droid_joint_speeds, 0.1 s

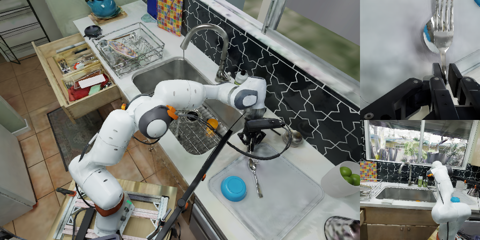R joints -32 44 -32 -73 -8 101 -72, 302 -622 302, -53 -13 -84, -26 97 2, 16. Camera -243 -364 1238, 58 9 -81, 16 -99 0

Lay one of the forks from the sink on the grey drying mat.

[-0.14, 0.08, 0.01, 0.08, -0.01, 0.04, -0.08, 1.00]
